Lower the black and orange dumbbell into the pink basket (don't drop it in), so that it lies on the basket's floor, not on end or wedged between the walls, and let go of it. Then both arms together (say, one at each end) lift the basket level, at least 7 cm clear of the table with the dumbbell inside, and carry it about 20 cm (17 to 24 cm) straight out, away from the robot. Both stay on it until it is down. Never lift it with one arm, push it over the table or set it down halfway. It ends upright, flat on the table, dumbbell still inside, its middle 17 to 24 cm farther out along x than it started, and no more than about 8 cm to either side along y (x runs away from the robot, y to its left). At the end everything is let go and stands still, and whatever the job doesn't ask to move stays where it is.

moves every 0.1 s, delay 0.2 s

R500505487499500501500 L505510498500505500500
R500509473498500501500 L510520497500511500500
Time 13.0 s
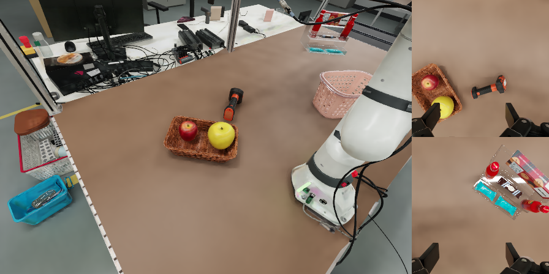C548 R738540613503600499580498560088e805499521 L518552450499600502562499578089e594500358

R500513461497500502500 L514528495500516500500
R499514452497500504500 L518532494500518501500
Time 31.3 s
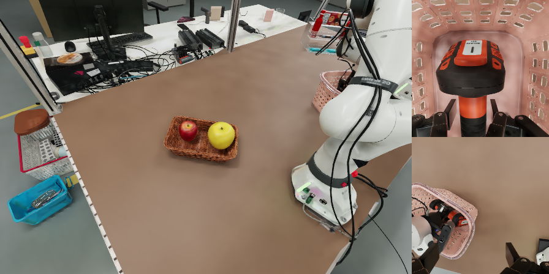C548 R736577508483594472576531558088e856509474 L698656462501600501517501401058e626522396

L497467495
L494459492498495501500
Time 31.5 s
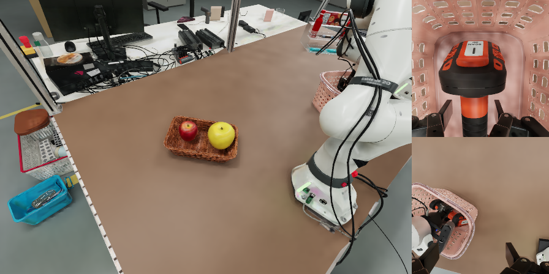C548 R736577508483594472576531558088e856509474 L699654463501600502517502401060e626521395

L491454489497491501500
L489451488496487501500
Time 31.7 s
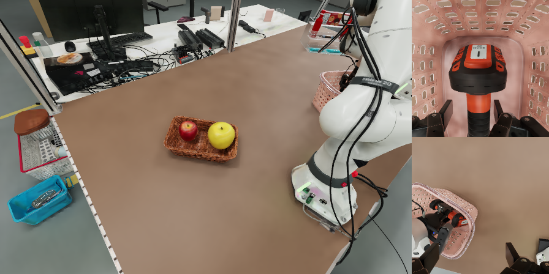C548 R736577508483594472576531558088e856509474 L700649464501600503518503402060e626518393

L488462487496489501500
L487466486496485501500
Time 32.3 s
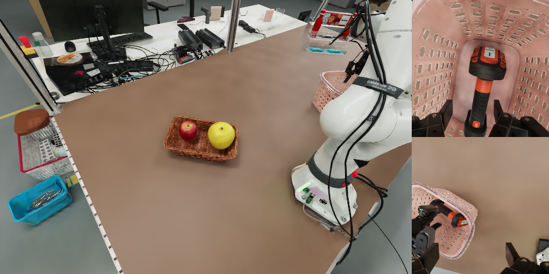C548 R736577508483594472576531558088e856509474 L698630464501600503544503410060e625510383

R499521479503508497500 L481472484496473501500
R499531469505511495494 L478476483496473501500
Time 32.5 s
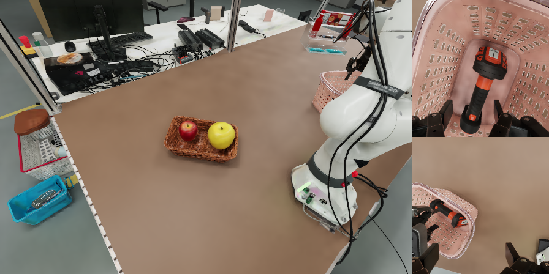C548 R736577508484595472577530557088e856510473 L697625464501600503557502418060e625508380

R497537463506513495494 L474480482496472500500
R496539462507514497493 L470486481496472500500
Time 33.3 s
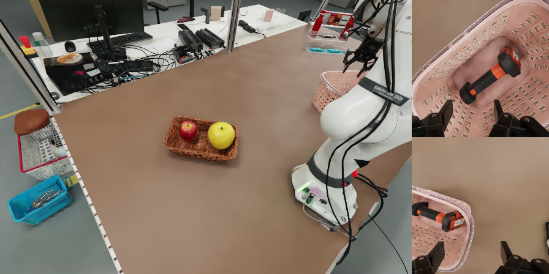C548 R736595488493599486589513543076e857513467 L685616462500600502591501458060e623502369

R495539467506515497500 L458506479498472500500
R495529477503512499500 L469506482498480500500
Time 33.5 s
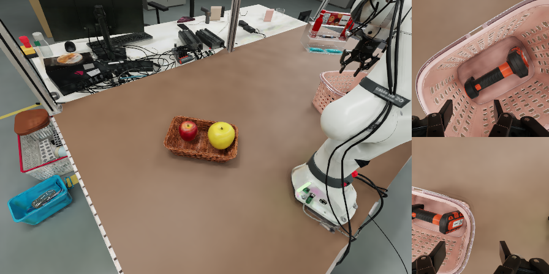C548 R736600483494599490592509538074e857514466 L680616461500600501596501471060e622501367

R495528478502511499500 L472506483498482499505
R494525479502511499500 L476506484499483499505
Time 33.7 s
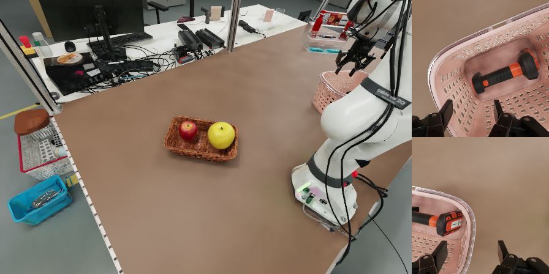C548 R736605479496600494594506533070e856514465 L675616460499600501599501484060e622500364

R494525478502511499500 L476506485499483499500
R493519483501508500500 L481506486499488499500
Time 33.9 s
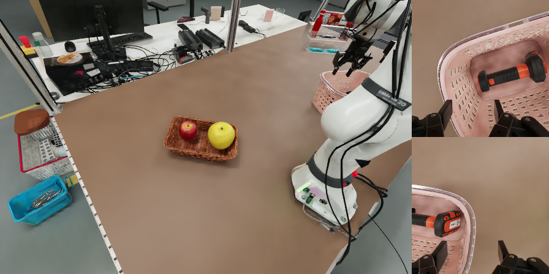C548 R736608476497600496595504529070e855514464 L672616459499600501600501492065e622499362

R492516485500508500495 L483505486499489499500
R492514487500507500495e488499492 L485505487499490499500
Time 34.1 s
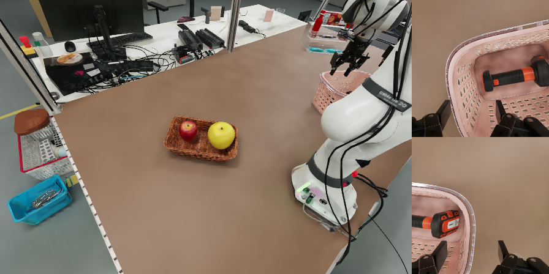C548 R736611473498600498596502527070e854513464 L669617459499600501600501499065e621499361

R492514487500507500500e488499491 L486505487498491499500
R491513489500507501500 L487505487498492499500
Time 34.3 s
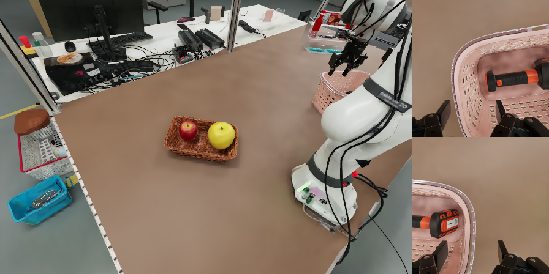C548 R736613472499600498597501525065e853513463 L668617458499600501600501504065e621499360

R491511491500507501500 L488506488498493499500
R491511491500507501500 L488506488499493499500
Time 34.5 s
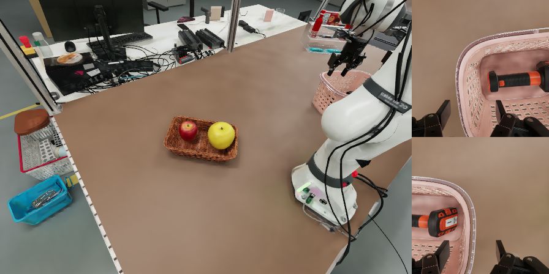C548 R736614470500600499597500523065e852513463 L666617458499600501600501508065e621498359

R492511491500507501500 L489506488499494499500
R492511491500506501500 L489505488499494499500
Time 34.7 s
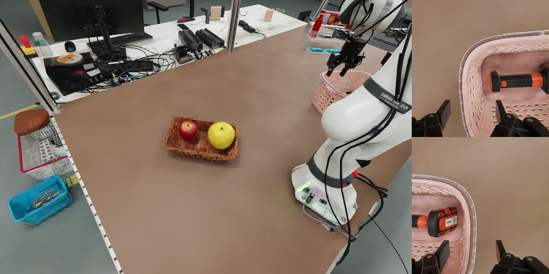C548 R736616469501600500598499521065e851513462 L665617458499600501599501512065e621498359

R492509493500505501500 L491505489498495499500
R492507495499505501500 L493504489498497499500
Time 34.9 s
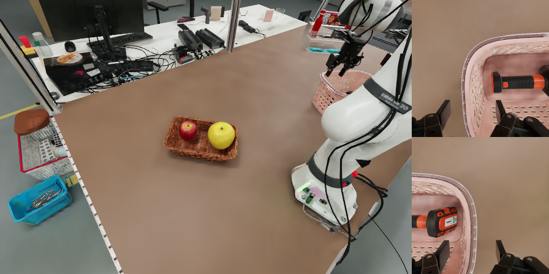C548 R736616468501600501598499521065e851513462 L664617457499600501599501513065e621498358

R492505497499504502500 L494505490
R492504498499504502500 L495505489
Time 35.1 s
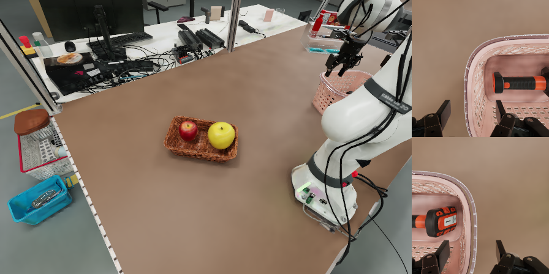C548 R736617467501600501598498520065e850513461 L663617457499600501599501515065e621498358

R492504498499504502500 L495505489
R492504498499504502500 L495505489
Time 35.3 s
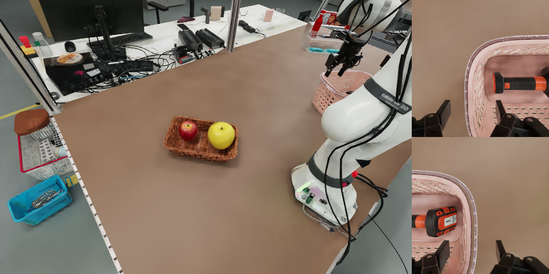C548 R736617467501600501598499520065e850513461 L663617457499600501599501515065e621498358

R494504499499503501500 L496504491
R496503499 L498502494
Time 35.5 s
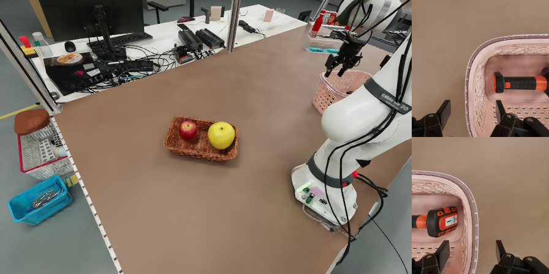C548 R735617467501600501598499518065e849512461 L663618456499600500599501517065e621498358

R498501499 L500500497
hold
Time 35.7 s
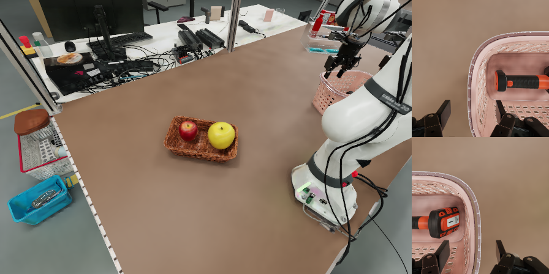C548 R734618467500600500599500517065e849512461 L662618455499600499598501517065e621498357

hold
hold
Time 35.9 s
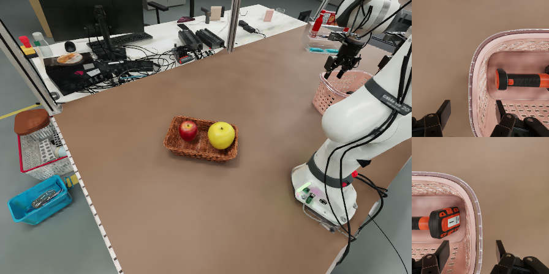C548 R734618467500600500599500516065e848512461 L662618454499600499599501517065e621498356

hold
hold
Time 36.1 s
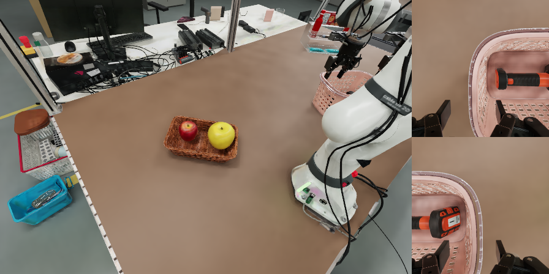C548 R734618467500600500599500516065e848512461 L662618455500600500599501516065e621497356

R501511501500500500495 L500512501500500500495
R500520501500500500495 L499520500500500500495
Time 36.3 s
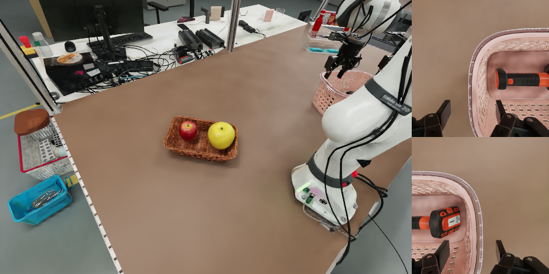C548 R734618467500600500599500516065e848512461 L662618455500600500599501516065e621497356

R501525502 L499526500
R502526503500500500495 L499528501500500500495
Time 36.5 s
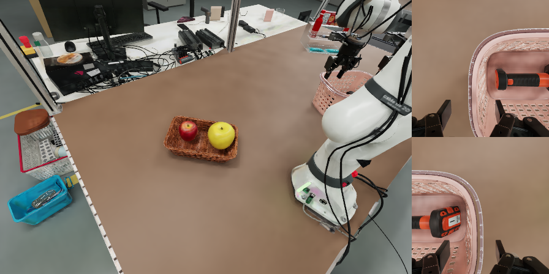C548 R734620466500600500599500517060e847512461 L662620454500600500599500516060e621498357

R502523504500500500495 L499525503500500500495
R502519504 L499522504
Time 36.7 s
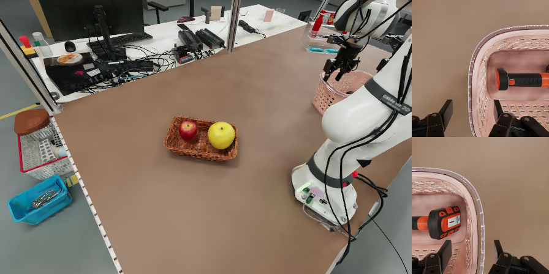C548 R734623466500600500599500516059e845511461 L662623454501600500599499516059e621498358

R502516504 L499518504
R501514504 L499516504
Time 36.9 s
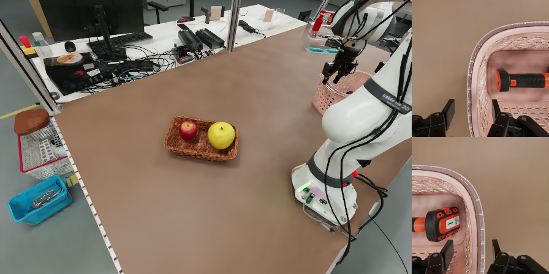C548 R734626466499600500599501516055e843510461 L662626453501600500599499516055e620498359

R501513504 L499515504
R502513504 L499515504
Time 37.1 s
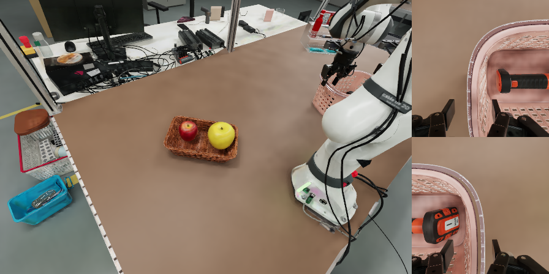C548 R734628466499600500599501516055e842510461 L662627453502600500599498515055e620499360

R502511504 L499513504
R502508504 L499510504
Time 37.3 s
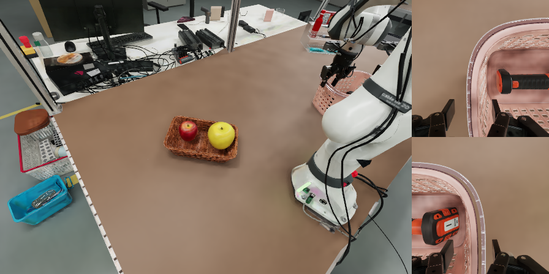C548 R733629466499600500599501516055e841509461 L662629453502600500599498515055e620499361

R502505504 L499508505
R502504505500500500460 L499507505500498502460
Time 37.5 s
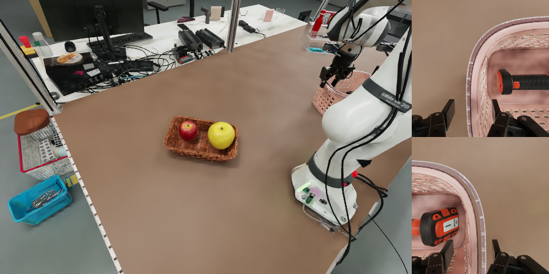C548 R733630466500600500599500516055e840509461 L662630453502600500599498515055e620499362

R502503505500500500460 L499506505500498502460
R502503504500500500460 L500506504499499502460
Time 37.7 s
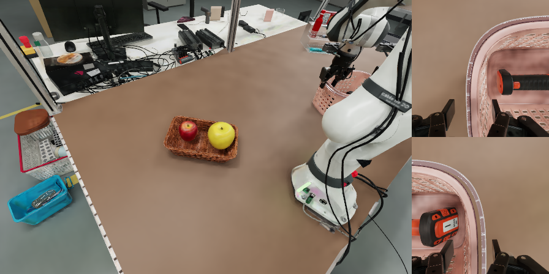C548 R734631466500600500599500516047e840509461 L661630454501600500599499515048e620499362

R501503503500499500460 L501504504499499501460
R501502502500499500468 L502502504500500500466
